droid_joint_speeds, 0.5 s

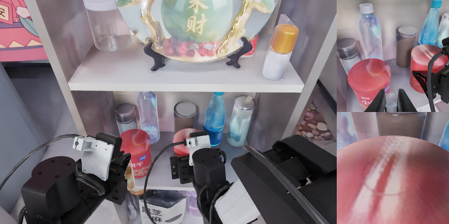R joints 26 128 50 58 11 4, 480 -22 82, 91 23 -33, 25 -97 1, 88. L joints -10 73 20 37 9 2, 360 129 211, 91 -32 -27, -33 -94 0, 13. Camera 53 2 625, 74 6 -67, 6 -100 -3

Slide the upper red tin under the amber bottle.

[-0.14, -0.05, -0.10, 0.02, 0.22, 0.07, 0.20, 0.00, 0.00, 0.00, 0.00, 0.00, 0.00, 1.00]
